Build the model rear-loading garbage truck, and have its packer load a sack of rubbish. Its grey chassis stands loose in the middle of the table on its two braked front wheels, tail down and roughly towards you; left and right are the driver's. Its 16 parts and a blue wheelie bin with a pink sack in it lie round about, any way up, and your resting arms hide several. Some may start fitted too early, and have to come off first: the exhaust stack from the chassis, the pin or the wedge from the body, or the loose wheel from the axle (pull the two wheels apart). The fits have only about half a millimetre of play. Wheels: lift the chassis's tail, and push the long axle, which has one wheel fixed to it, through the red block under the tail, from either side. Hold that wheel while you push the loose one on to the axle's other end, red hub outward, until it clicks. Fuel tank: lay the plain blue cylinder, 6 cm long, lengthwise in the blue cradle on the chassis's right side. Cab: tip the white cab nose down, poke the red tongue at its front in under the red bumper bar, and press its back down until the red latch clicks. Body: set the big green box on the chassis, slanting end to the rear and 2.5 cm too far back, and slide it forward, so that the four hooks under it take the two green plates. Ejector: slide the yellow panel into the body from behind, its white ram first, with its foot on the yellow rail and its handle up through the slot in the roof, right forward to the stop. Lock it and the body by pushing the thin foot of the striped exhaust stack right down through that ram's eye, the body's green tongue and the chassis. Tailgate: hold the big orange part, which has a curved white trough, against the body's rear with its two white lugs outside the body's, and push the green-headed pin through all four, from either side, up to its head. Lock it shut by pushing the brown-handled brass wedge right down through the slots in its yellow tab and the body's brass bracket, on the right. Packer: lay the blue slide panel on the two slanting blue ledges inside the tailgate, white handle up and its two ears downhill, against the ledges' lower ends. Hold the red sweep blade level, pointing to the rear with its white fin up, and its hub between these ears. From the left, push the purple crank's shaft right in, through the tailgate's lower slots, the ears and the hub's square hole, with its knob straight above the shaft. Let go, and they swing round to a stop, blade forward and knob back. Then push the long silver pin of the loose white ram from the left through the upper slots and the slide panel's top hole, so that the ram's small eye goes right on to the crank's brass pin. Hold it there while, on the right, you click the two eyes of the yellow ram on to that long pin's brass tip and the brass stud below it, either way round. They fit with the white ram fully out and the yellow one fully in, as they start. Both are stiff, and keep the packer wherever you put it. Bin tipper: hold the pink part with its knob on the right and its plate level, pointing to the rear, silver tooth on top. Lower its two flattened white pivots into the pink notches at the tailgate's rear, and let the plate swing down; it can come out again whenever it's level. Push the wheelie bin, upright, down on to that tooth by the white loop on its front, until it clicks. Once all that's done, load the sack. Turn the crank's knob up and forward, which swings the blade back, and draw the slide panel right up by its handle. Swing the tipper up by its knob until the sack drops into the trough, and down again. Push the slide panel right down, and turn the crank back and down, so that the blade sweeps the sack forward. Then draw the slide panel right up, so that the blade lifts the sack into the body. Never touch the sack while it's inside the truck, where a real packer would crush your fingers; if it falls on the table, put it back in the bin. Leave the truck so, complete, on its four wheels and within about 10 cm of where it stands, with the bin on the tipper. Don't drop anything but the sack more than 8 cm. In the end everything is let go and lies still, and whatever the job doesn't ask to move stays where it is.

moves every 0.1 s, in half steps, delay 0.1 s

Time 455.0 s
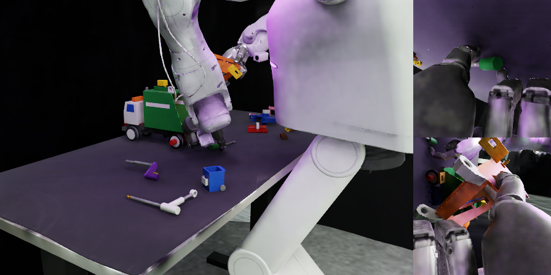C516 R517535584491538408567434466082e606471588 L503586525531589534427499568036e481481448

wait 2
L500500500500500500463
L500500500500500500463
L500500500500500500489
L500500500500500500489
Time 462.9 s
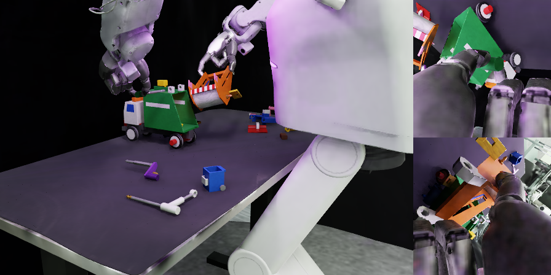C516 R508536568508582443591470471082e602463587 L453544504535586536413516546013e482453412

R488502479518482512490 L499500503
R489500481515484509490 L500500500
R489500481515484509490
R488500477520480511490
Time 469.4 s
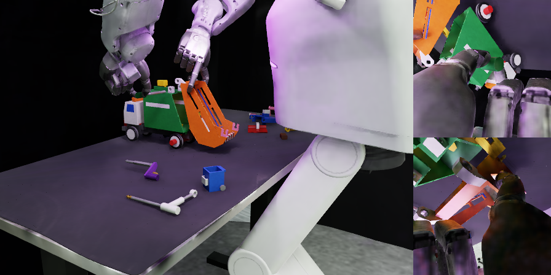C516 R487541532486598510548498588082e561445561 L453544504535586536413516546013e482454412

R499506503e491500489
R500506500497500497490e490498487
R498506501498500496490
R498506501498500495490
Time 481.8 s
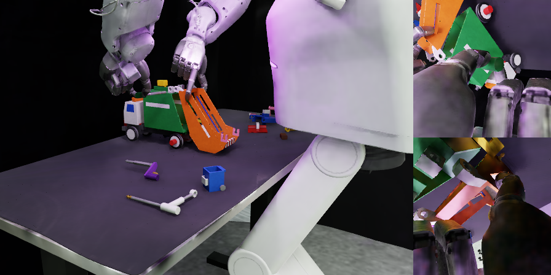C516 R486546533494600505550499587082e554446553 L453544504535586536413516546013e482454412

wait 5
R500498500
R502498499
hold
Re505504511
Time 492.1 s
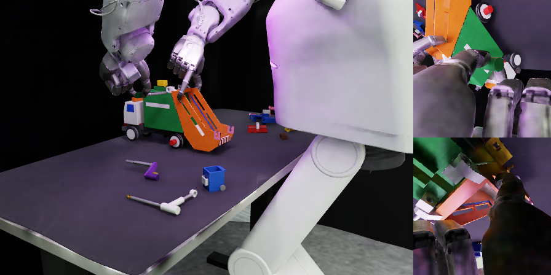C516 R481546535481597512552500585082e558448558 L453544504535586536413516546013e482454412

hold
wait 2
L503500501504496498490
L504500505505496498490
L504500505505496498490
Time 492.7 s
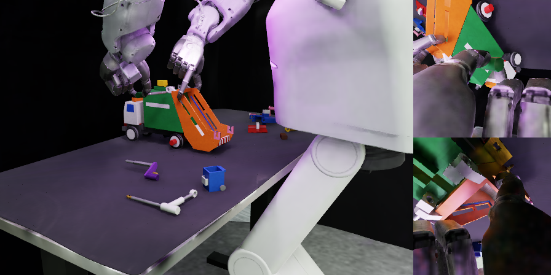C516 R481546535481597512552500585082e558448558 L453544504535585538412516545013e482454411

L506500504505496498490
L506502504505496498490
L504500505506496499490
hold
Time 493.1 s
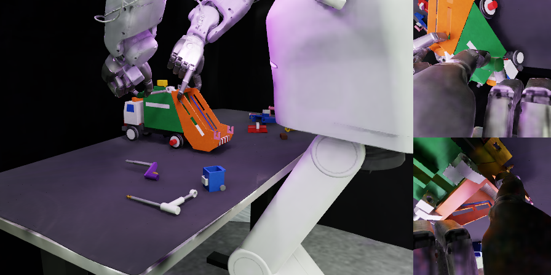C516 R481546535481597512552500585082e558448558 L454544505535583543411515544013e482455411

hold
hold
hold
L503502501501498497490
L503502501503498497490
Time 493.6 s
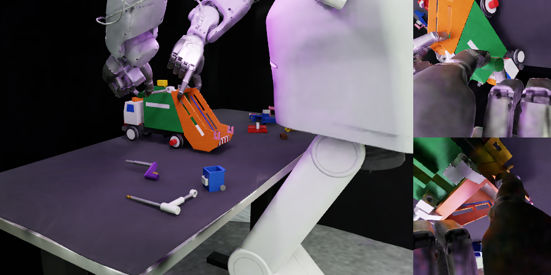C516 R481546535481597512552500585082e558448558 L455544505535583543411515543013e482455410

hold
hold
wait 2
L502500504
L502498505
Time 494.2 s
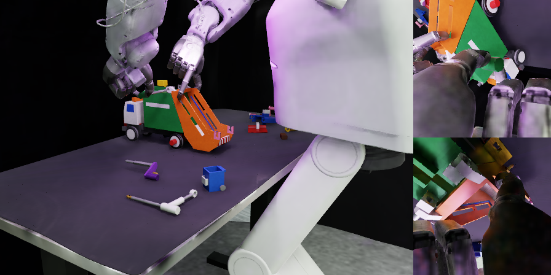C516 R481546535481597512552500585082e558448558 L455544505536582544411516543013e482456410

L502498505
L503500507
L505500507
L504500505
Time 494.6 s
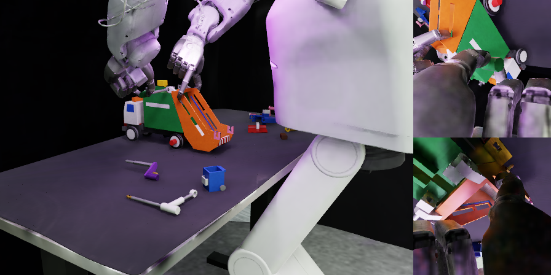C516 R481546535481597512552500585082e558448558 L456544507536582544411516543013e482456411

L502500505
L502500505
L502500505
hold
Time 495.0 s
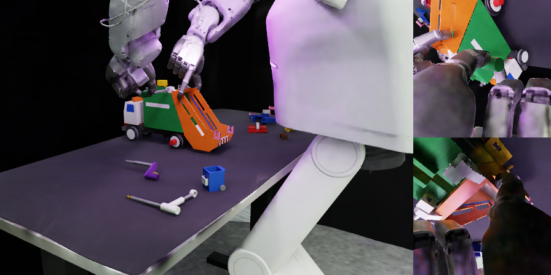C516 R481546535481597512552500585082e558448558 L456544508536582544411516543013e481456411

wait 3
L499500498
L498500495
L497500493
L497500493
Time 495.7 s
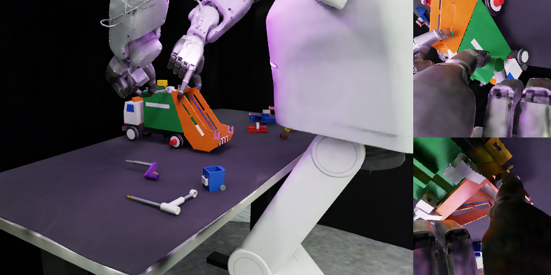C516 R481546535481597512552500585082e558448558 L456544507536582545411516543013e481456411

L497500493
L495500493
L495500493
L497500493
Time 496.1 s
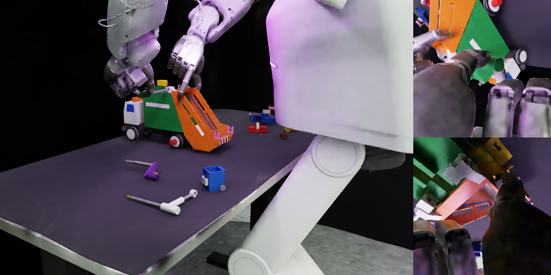C516 R481546535481597512552500585082e558448558 L455544506536582545411516543013e482456410

L498500496
hold
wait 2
L502502499501502502490
hold
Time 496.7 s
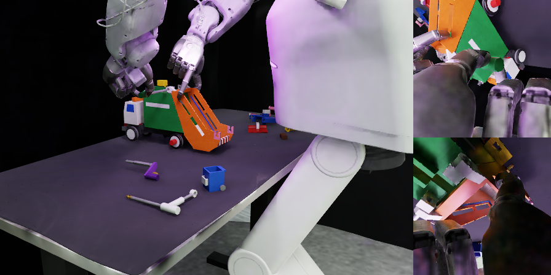C516 R481546535481597512552500585082e558448558 L455544506536582545411515543013e482456410

hold
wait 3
L503500501
L504500505
L503500507
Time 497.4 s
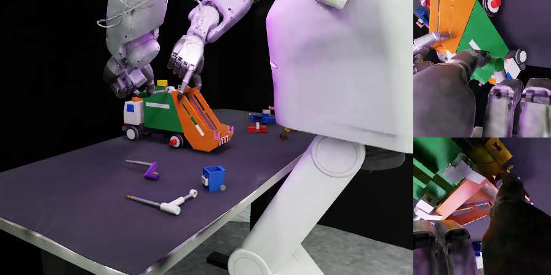C516 R481546535481597512552500585082e558448558 L455544506536582545411515543013e482456410

L503500507
L502500504
L504500505
L505500507
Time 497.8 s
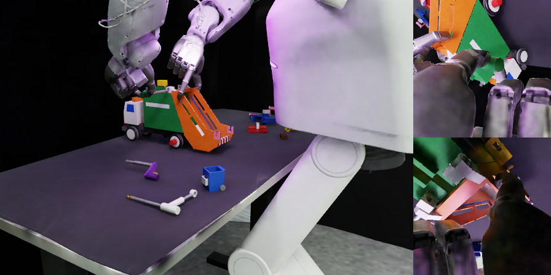C516 R481546535481597512552500585082e558448558 L456544507535582545411515543013e481456411

L505500507
L505500507
L504500505
L504500505
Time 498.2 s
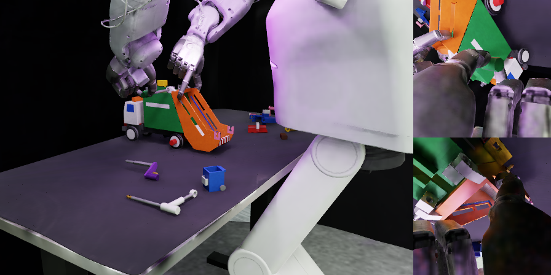C516 R481546535481597512552500585082e558448558 L456544508535582545411515543013e481456412

L505500507
L505500507
L505500507
L502500505
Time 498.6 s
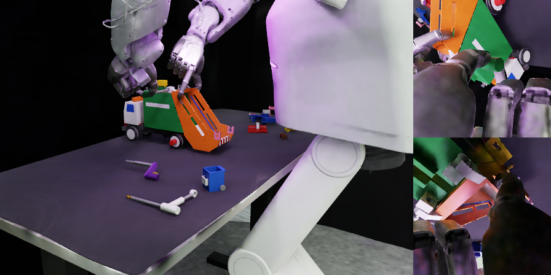C516 R481546535481597512552500585082e558448558 L457544509535582545411515543013e481456412

L502500505
L505500507
L506498508
L500500500
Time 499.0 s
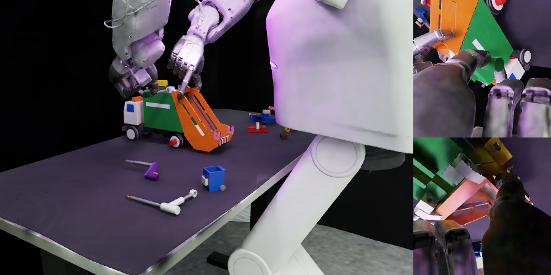C516 R481546535481597513552499585082e558448558 L457544510535582544411515543013e481456413

L500500500
hold
hold
hold
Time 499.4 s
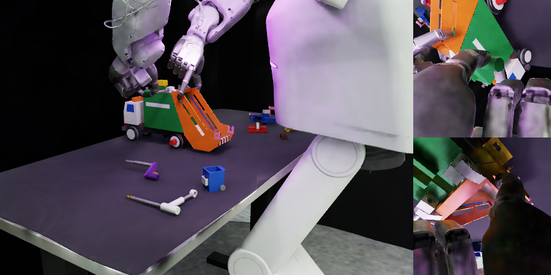C516 R481546535481597512552499585082e558448558 L457544510535582544411515543013e481456413

hold
L500498500
L503498501
L504500505
L505500507
L505500507
L505500507
L503500507
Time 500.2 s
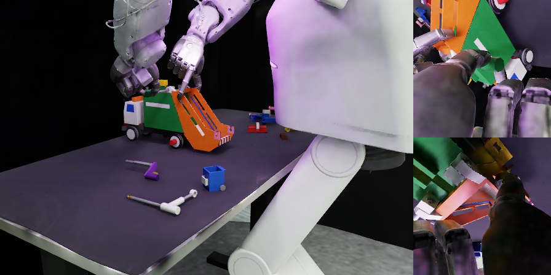C516 R481546535481597512552500585082e558448558 L458544511535582545411515543013e481456414

L503500507
L504500505
L504500505
L505500507
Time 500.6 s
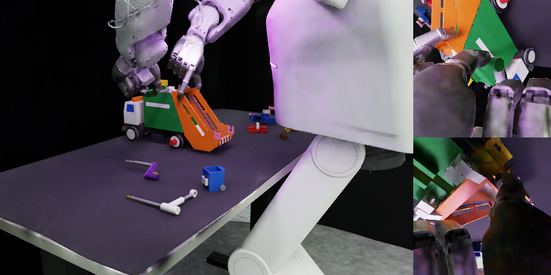C516 R481546535481597512552500585082e558448558 L459544512535582545411515543013e481456415

L505500507
L503500507
L503500507
L504500505
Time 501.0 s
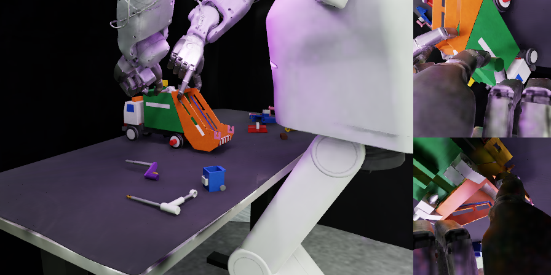C516 R481546535481597512552500585082e558448558 L460544514536582544411515544013e481456416

L504500505
L502500505
L502500504
hold
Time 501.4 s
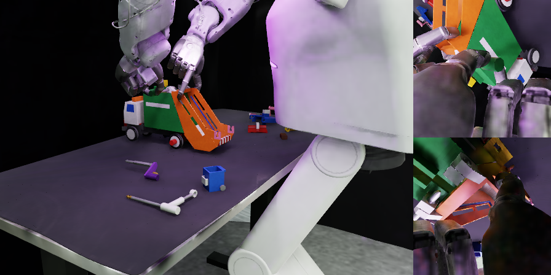C516 R481546535481597512552500585082e558448558 L460544515535582545411515544013e480456417

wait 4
L502500504
L502500505
L503500507
L503500507
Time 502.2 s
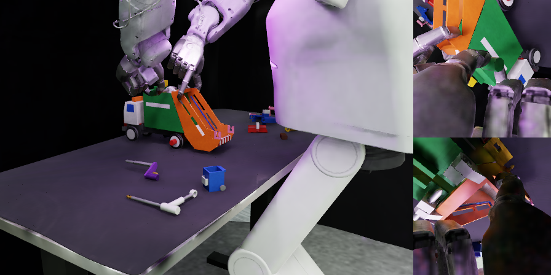C516 R481546535481597512552500585082e558448558 L461544516536582544411515544013e480456417

L502500504
L502500504
L502500505
L503500507
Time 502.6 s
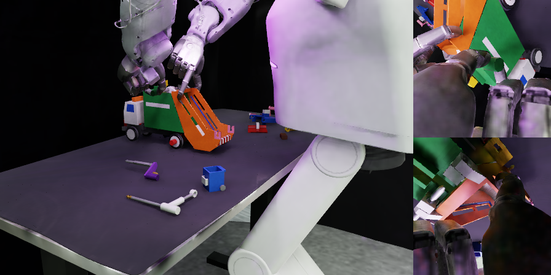C516 R481546535481597512552500585082e558448558 L462544517536582544411515544013e480456418

L503500507
L502500504
L502500504
L502500505
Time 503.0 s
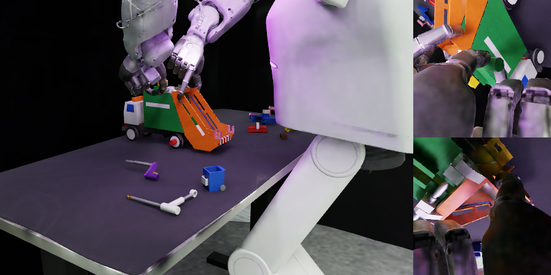C516 R481546535481597512552500585082e558448558 L462544518536582544411515544013e480456419

L503500507
L505500507
L502500504
L502500504
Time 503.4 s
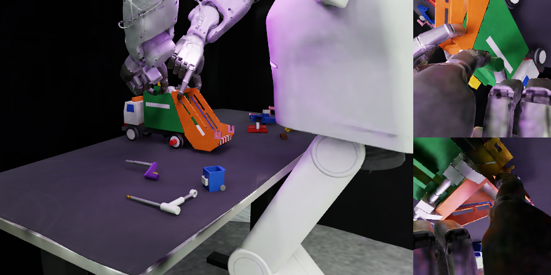C516 R481546535481597512552500585082e558448558 L463544519535582545411515543013e480456420

L503500507
L503500507
L503500507
L502500504
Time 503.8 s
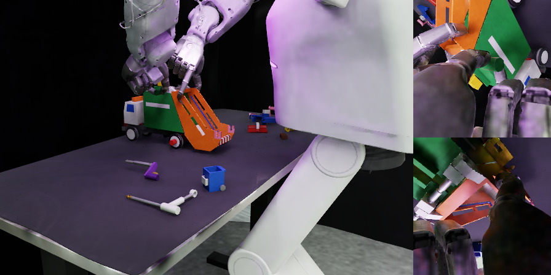C516 R481546535481597512552500585082e558448558 L464544520536582544411515544013e480456421

hold
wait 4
L502500499
L503500503
L506498508
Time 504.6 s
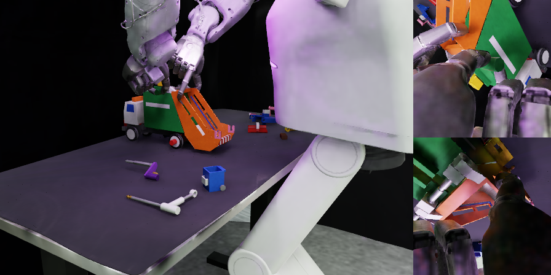C516 R481546535481597512552500585082e558448558 L464544521535582545411515543013e480456421

L507498510
L507500510
L500500500
L500500500
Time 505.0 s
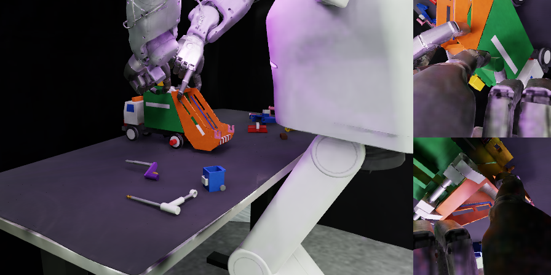C516 R481546535481597513552499585082e558448558 L464544522535582545411515543013e480456422

hold
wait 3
L501498497
L503498501
L505500507
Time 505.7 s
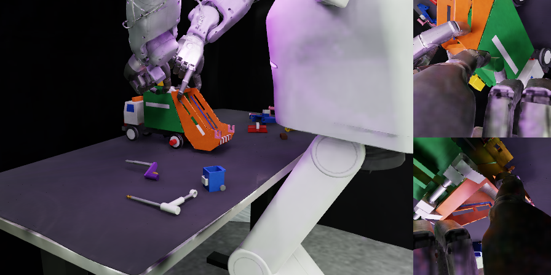C516 R481546535481597512552500585082e558448558 L464544522535582544411515543013e480456422

L503500507
L502500505
L504500505
L505500507
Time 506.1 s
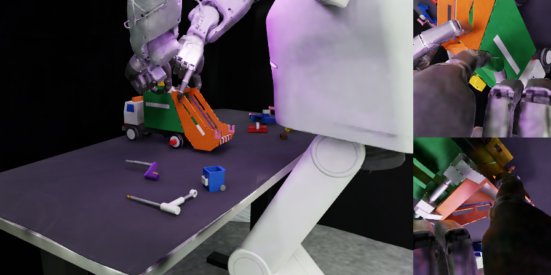C516 R481546535481597513552500585082e558448558 L465544523535582544411515543013e480456423

L505500507
L505500507
L505500507
L505500507
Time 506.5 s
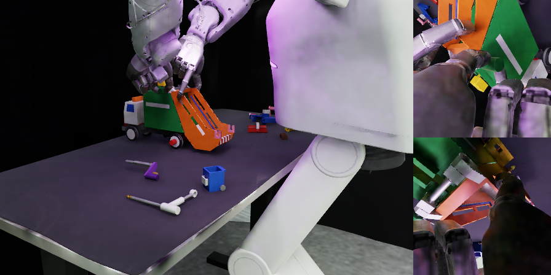C516 R481546535481597512552500585082e558448558 L466544524535582545411515543013e480456424

L505500507
L505500507
L505500507
L505500507
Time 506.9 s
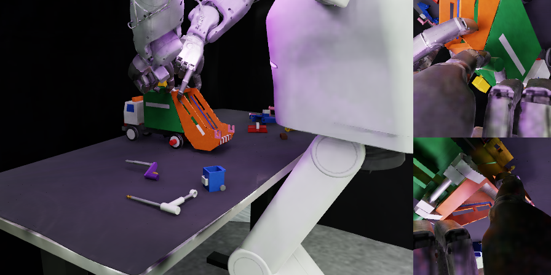C516 R481546535481597512552500585082e558448558 L467544526535582545411515543013e480456425

L505500507
L504498505
L500500500
hold
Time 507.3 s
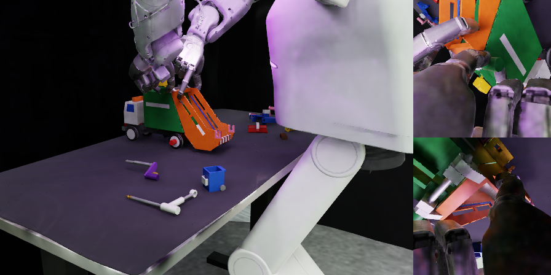C516 R481546536481597513553499585082e558448558 L467544526535582544411515543013e480456426

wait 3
L502498499
L502496499
L503498503
L504498505
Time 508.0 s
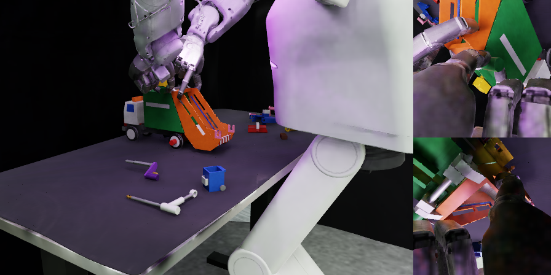C516 R481546535481597513552499585082e558448558 L467544526535582544411515543013e480456426

L504498505
L504498505
L503498503
L503498503
L503498503
L503498503
L503498503
L503498503
L503498501
L501498497
L501498497
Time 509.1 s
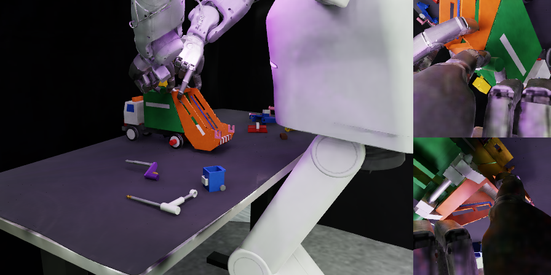C516 R481546535481597513552499585082e558448558 L467544526535582544411515543013e480456426

hold
hold
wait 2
R498500501500502500514 L500498500500500500518
R498500501500502500514 L500500500500500500518
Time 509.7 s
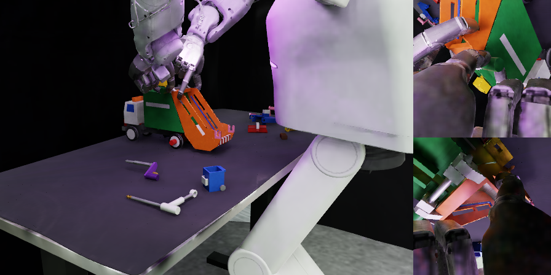C516 R481546535481597512553500585082e558448558 L467544526535582544411515543013e480456425

R500502500500500500514 L500500500500500500514
hold
hold
hold
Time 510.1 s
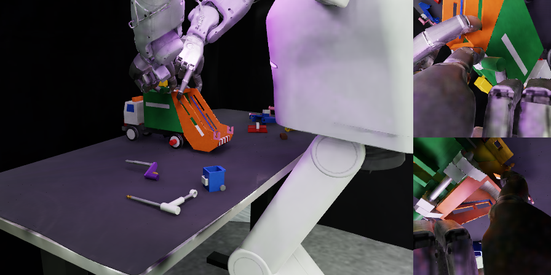C516 R481546535481597512553500585091e558447558 L467544526535582545411515543026e480456425

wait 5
R509494496 L496490495
R516488491 L491480491
R517484488 L490476487
R510490493 L494486492
R513490501498504501500 L497490488500500496500
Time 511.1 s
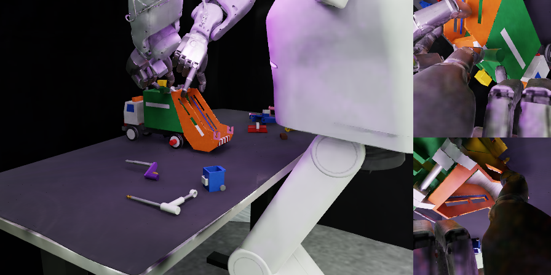C516 R484544533481597512552500585091e560444559 L465540524535582545411515543026e481454422

R521490504496508500500 L496488482500500491500
R524488505496508500500 L493486479500500489500
R523488503496508500500 L495488478500500489500
R519488503498506501500 L495490483500498491500
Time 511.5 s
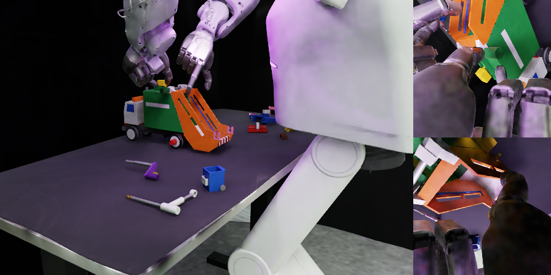C516 R489542534482598510557502582091e564442561 L464537520541580544412521543026e481454418

R516494511496508502500 L499496483500498489500
R515500520494512501500 L503502481501500487500
R517500523491514500500 L503506481501500487500
R516500521491514500500 L503508481500498485500
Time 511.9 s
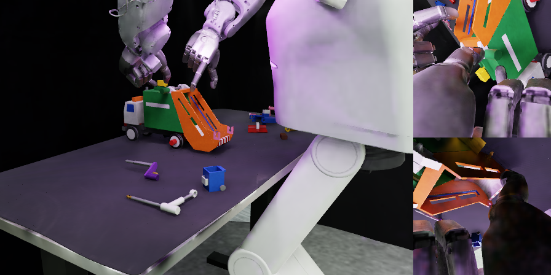C516 R493541537483598508563505577091e568440564 L465537516548576544414529543026e481455414

R516500521492514501500e517494510 L503506481500498485500
R509498511496508502500e510492502 L501504488500500491500
R509498511496506500500 L501504488500500491500
R514502518493510499500 L502504484499500487500
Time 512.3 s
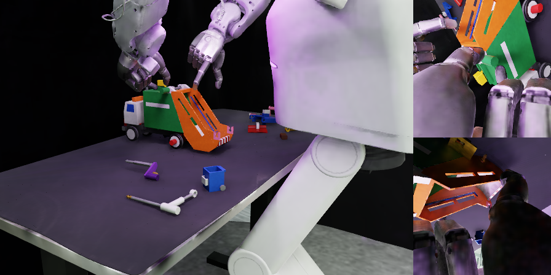C516 R495541541483598505568508572091e571440567 L465538513554571545417536542026e481456412

R519502522492514501500 L503506481500498485500
R516502521492514501500 L503506481500498485500
R516500521491512500500 L503506481500500485500
R509500511496508500500 L502504490500500491500
